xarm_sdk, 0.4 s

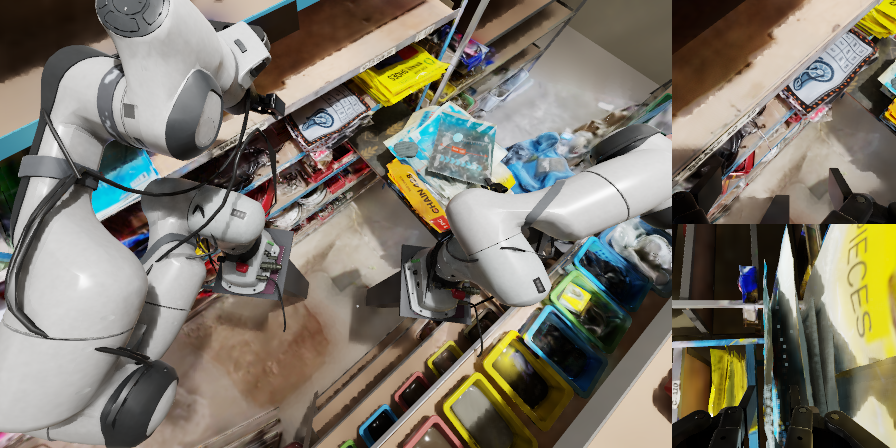R 419 -579 219, 94 31 -17, -17 -4 -98, 32. L 241 236 697, 45 0 -89, -1 -100 -1, 88. Camera -167 12 1167, 32 2 -95, 12 -99 2
right.set_servo_cartesian([418.5, -578.9, 219.2, -100.0, 1.1, -72.1])
right.set_gripper_position(307)
left.set_servo_cartesian([241.2, 235.9, 696.8, -179.3, -27.0, -1.1])
left.set_gripper_position(846)

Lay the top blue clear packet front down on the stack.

right.set_servo_cartesian([403.1, -571.4, 208.3, -104.1, 0.0, -73.0])
right.set_gripper_position(371)
